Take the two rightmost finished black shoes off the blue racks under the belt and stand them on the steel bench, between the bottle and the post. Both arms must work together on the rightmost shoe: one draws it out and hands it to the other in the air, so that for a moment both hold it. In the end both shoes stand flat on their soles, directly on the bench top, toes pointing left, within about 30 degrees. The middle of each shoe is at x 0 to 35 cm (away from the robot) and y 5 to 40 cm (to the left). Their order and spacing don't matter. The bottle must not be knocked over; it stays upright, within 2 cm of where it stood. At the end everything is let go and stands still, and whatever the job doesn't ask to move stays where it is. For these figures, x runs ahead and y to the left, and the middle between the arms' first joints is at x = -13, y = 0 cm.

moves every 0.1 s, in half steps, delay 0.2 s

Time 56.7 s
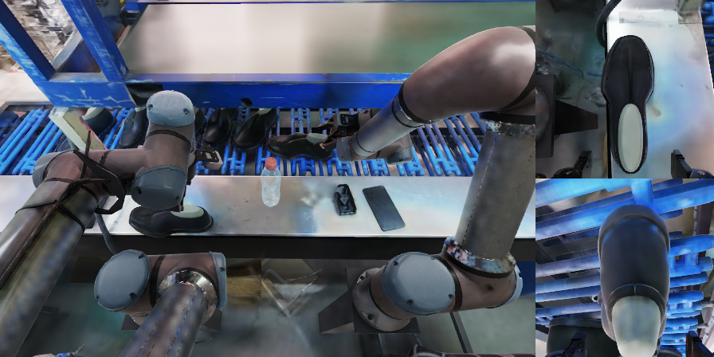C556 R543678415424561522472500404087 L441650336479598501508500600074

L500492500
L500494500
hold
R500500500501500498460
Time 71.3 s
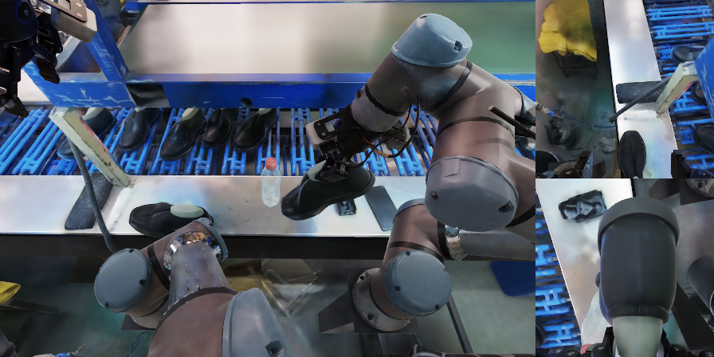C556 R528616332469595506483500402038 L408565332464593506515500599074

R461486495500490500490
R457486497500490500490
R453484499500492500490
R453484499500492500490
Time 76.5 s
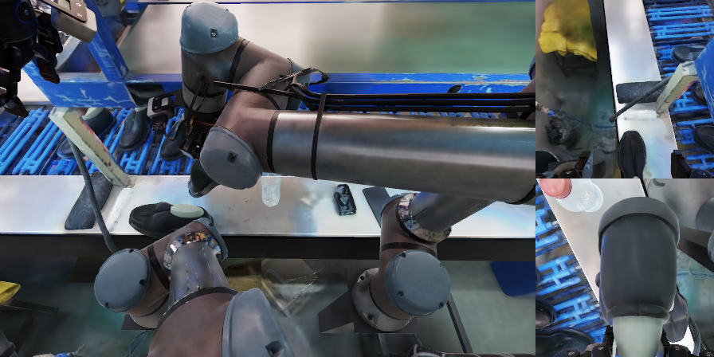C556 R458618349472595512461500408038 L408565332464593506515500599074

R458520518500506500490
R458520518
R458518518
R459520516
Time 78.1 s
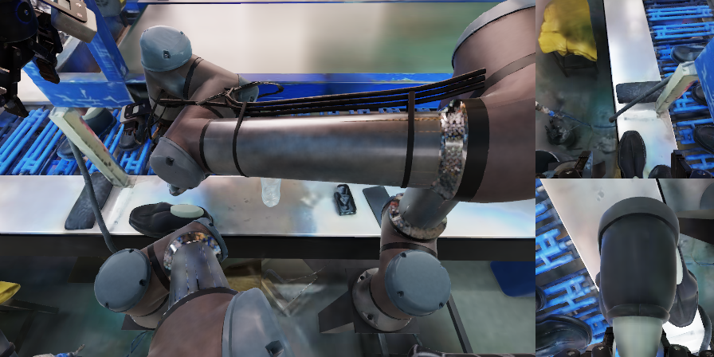C556 R438628357472595513460500408038 L408565332464593506515500599074

R459524516499492502490
R459524516500492500490
R461524515500492500490
R461524515500492500490
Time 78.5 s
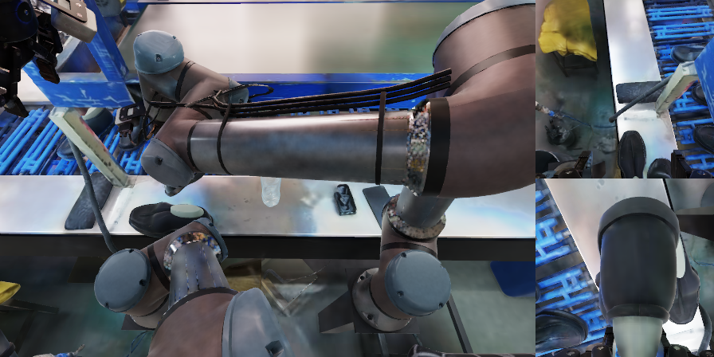C556 R433631358472595511463500407038 L408565332464593506515500599074

R461524518500490500490
R461524518500490500490
R461522518498490499490
R459522516498488499490
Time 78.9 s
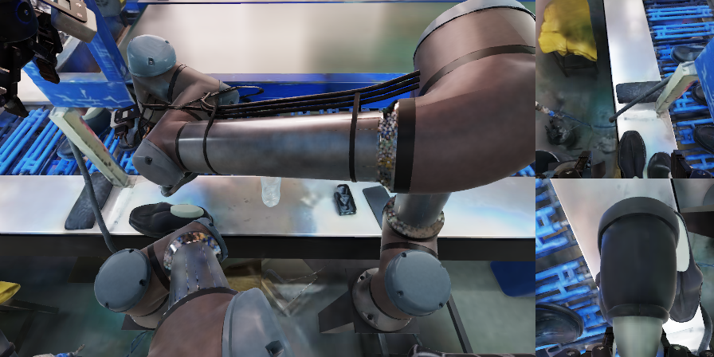C556 R429634360471595510466500406038 L408565332464593506515500599074

R459522516498488499490
R459524516500488497490
R462524516500488497490
R483522512500490497490
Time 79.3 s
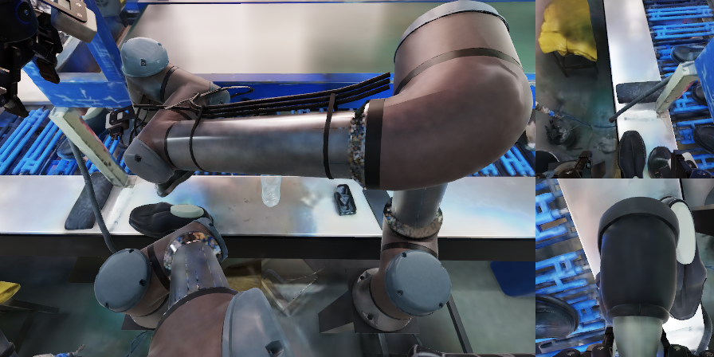C556 R423637362472595508471500404038 L408565332464593506515500599074

R504520505500492497490
R523520500498492496490
R535520497498494496490
R544520496498494496490
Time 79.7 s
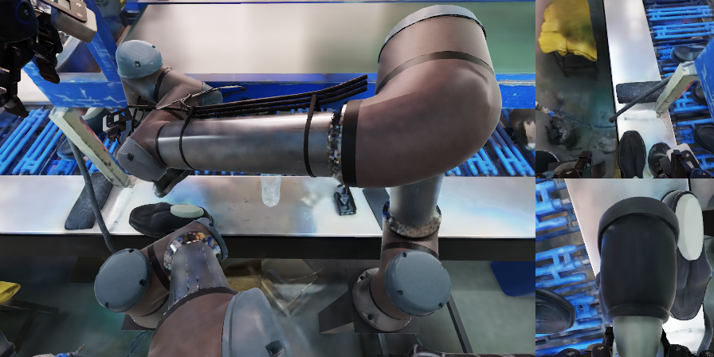C556 R421639363472596507475500403038 L408565332464593506515500599074

R546514496500494497490
R545512494500494497490
R545514494500494497490
R545514494500494497490
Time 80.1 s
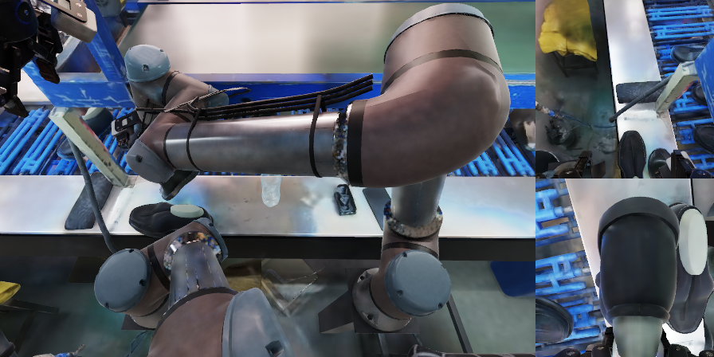C556 R425642363474596506478500402038 L408565332464593506515500599074

R545516497
R545518497498494499490
R547518498
R548520497500494497490
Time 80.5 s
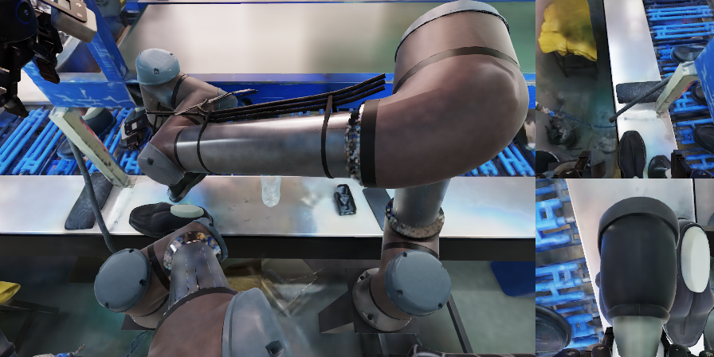C556 R431644362475597505480500402038 L408565332464593506515500599074

R545520497500496497490
R545522497498496496490
R545524497498496496490
R545526497498496496490
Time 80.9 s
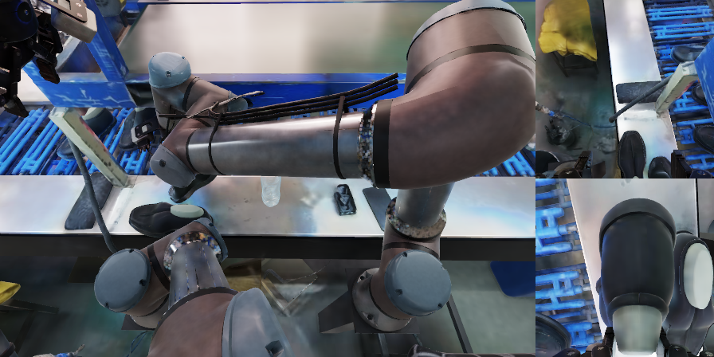C556 R436646362476597505483500402038 L408565332464593506515500599074

R545528497498496496490
R545530497498496496490
R544530499499496494490
R541528499
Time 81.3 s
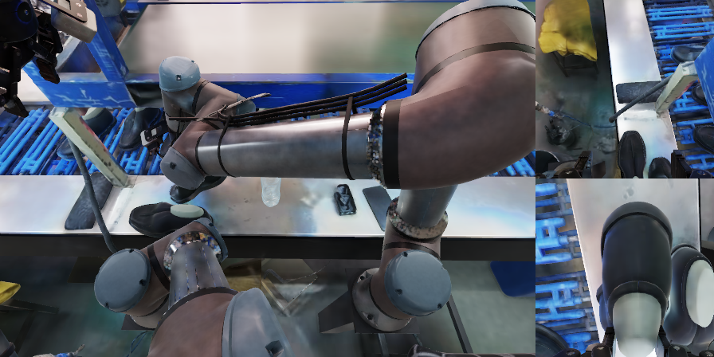C556 R441649362477597504484500401038 L408565332464593506515500599074

R540530498
R538530500500496497490
R538532500
R540532501500496497490
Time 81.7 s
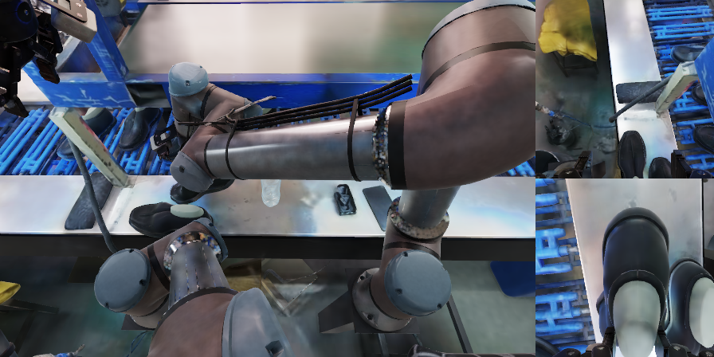C556 R445653362479598503486500401038 L408565332464593506515500599074

R540532498
R540534498500498497490
R537530498500498497490
R536532500498498496490
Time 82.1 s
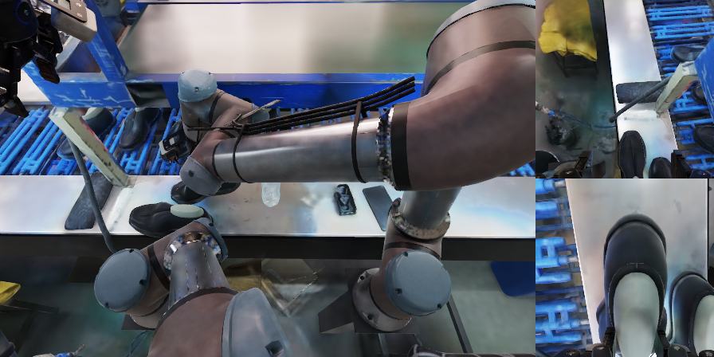C556 R450657362480598503488500401038 L408565332464593506515500599074

R536532500
R536534500499498494490
R536536500
R536538500
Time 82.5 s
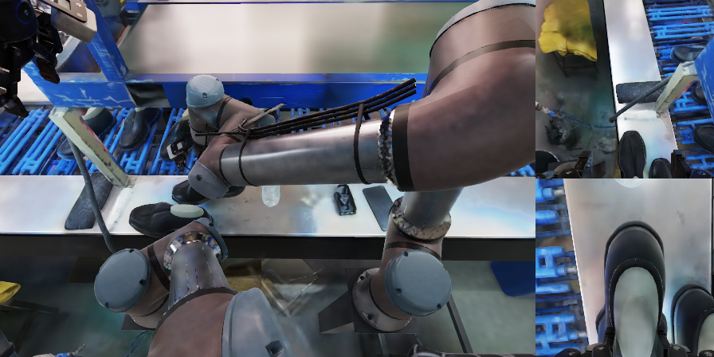C556 R454660361482598502489500401037 L408565332464593506515500599074

R536538500501498496490
R536536500
R533536500499498494490
R531534499
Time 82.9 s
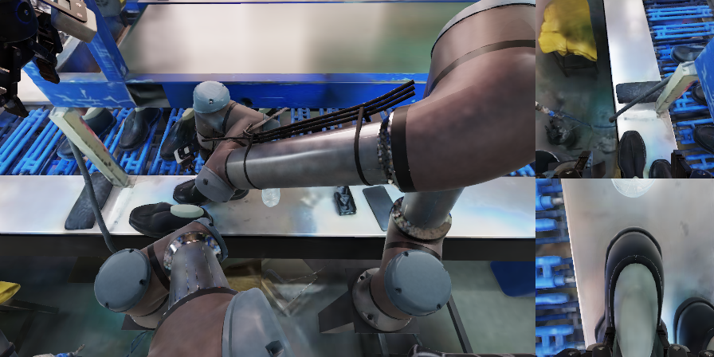C556 R458664361483599502489500401037 L408565332464593506515500599074

R526532500
R524528498
R518524499
R516518499
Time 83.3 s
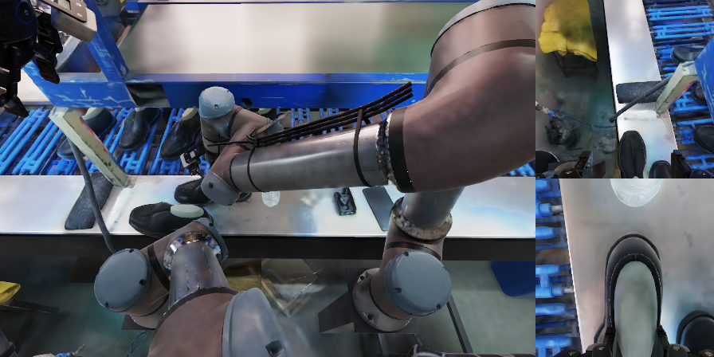C556 R461668361485599502490500400037 L408565332464593506515500599074

R511514499500502497528
R508510499500502497528
R506506499500502497528
R506506499500500497528
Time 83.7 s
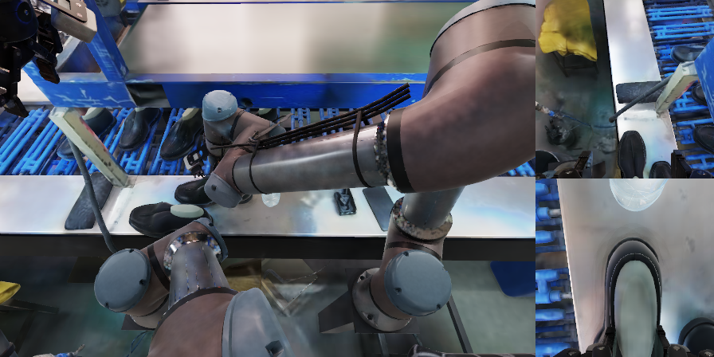C556 R462670361485599501490500400037 L408565332464593506515500599074

R504504501500500500528
R503504500500500500512
hold
hold
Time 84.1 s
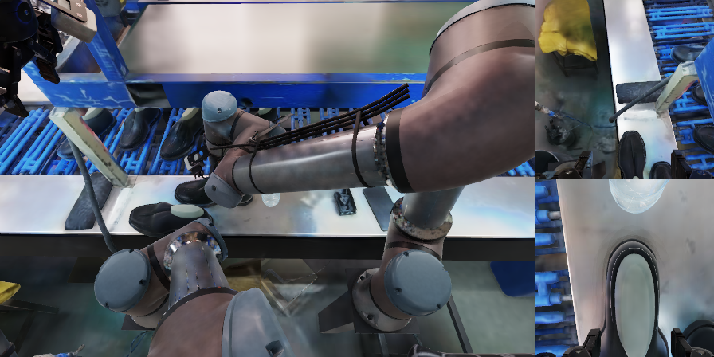C556 R463670361486599502490500401065 L408565332464593506515500599074

hold
hold
hold
hold
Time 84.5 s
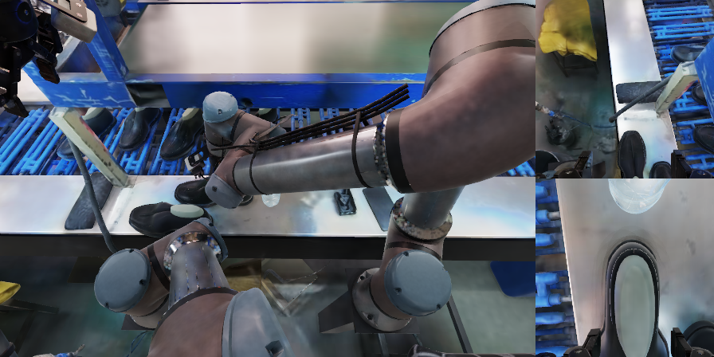C556 R463671361486599502490500401065 L408565332464593506515500599074

hold
R500486500
R500474497
R500462497
R497452498
R497448498
R498446496
R498446496
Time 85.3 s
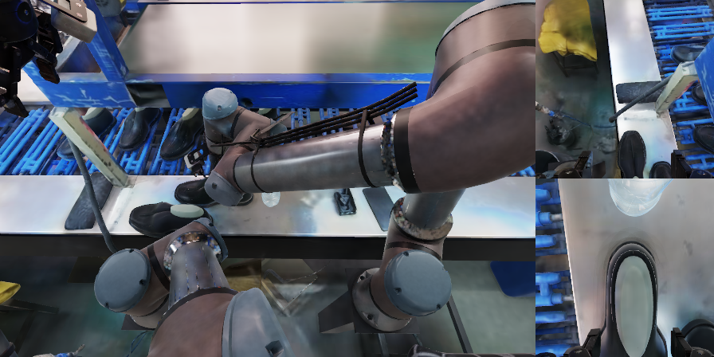C556 R463668361486599501490500401065 L408565332464593506515500599074

R498450496
R498450493
R496450492
R497450490
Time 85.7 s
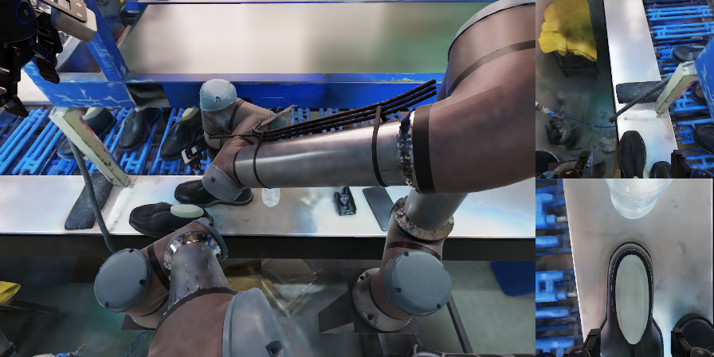C556 R463662361486599501490500401065 L408565332464593506515500599074

R497448488
R497448488
R497446488
R497446488
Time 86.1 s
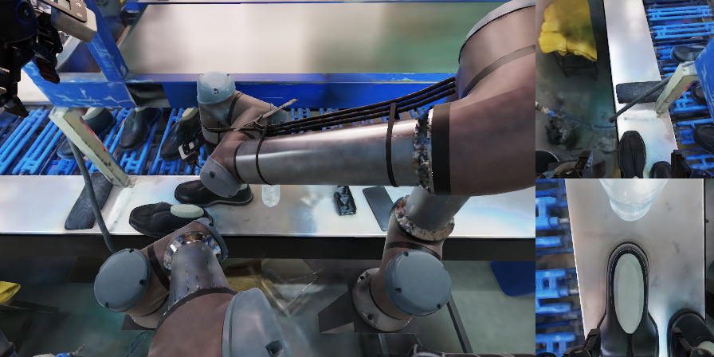C556 R463657360486599501490500401065 L408565332464593506515500599074

R499452489
R499464492
R498476493
R498484496
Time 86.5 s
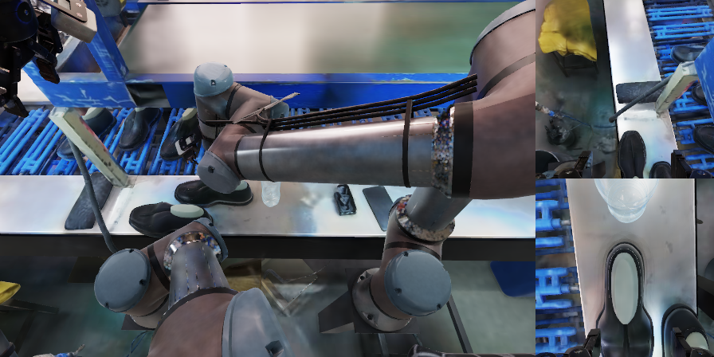C556 R463651358486599501490500401065 L408565332464593506515500599074

R497490498
R498492499
R498494499
R498494499
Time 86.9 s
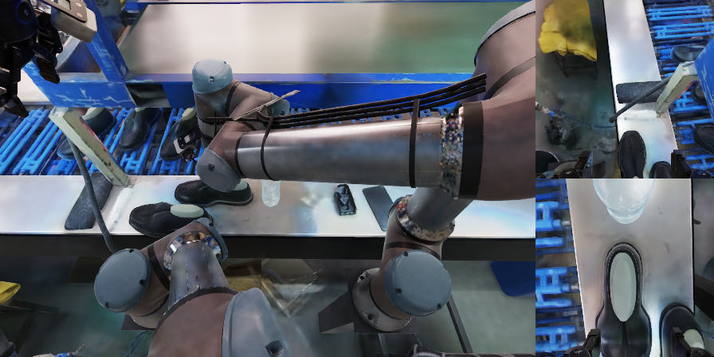C556 R463650358486599501490500401065 L408565332464593506515500599074

R498496499
hold
hold
hold
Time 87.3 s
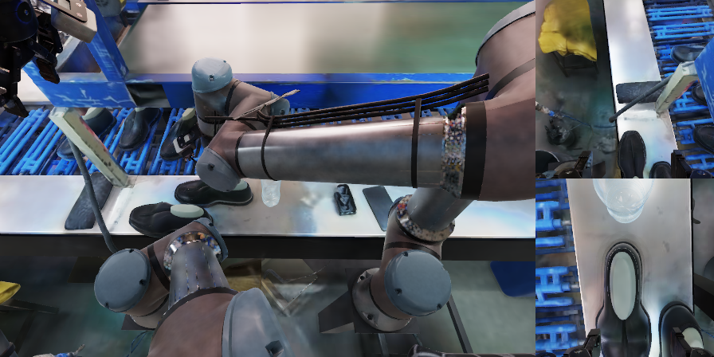C556 R463649357486599502490500401065 L408565332464593506515500599074

hold
hold
hold
hold
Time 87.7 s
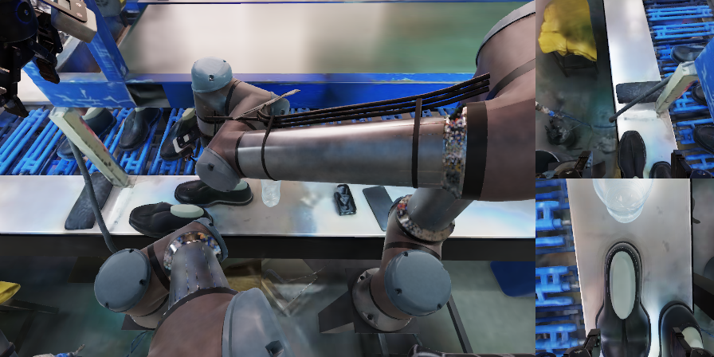C556 R463649357486599502490500401065 L408565332464593506515500599074

hold
hold
hold
hold
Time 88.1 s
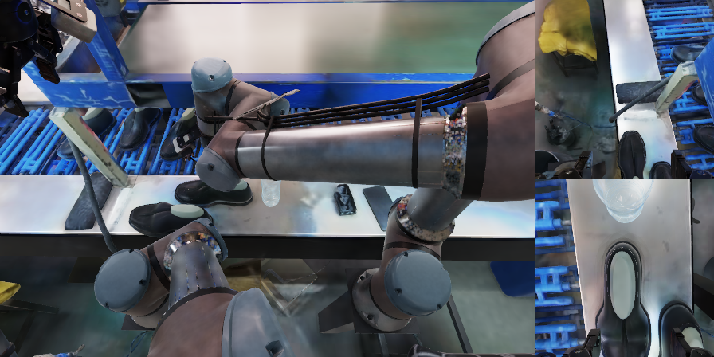C556 R463649357486599502490500401065 L408565332464593506515500599074

hold
hold
hold
hold
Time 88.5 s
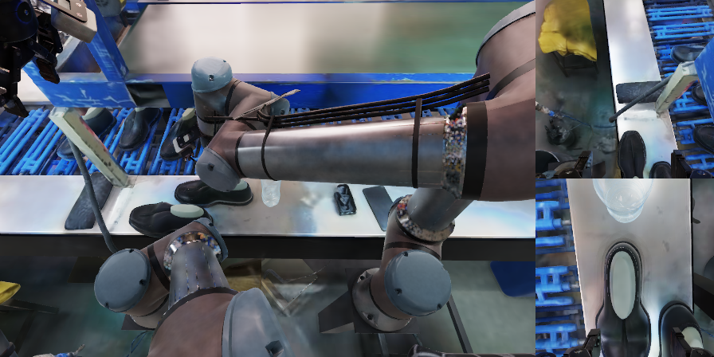C556 R463649357486599502490500401065 L408565332464593506515500599074

done
